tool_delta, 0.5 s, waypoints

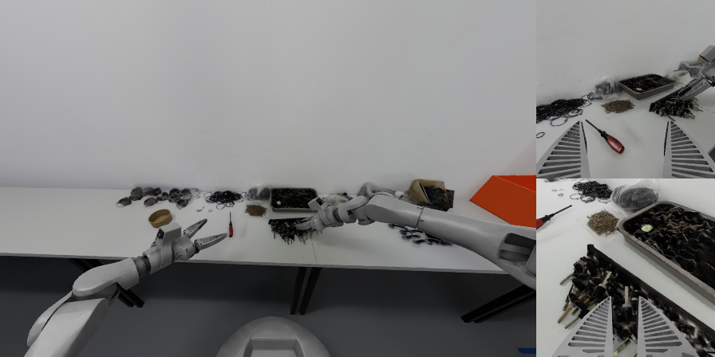R 169 624 534, -46 76 46, 71 0 71, 37. L -228 519 425, 54 31 78, 82 -1 -57, 119. Base. Camera 672, 0 54 84, 100 0 0

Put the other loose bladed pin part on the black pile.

R516500481499501500502 L499500499500500500500 B500500500
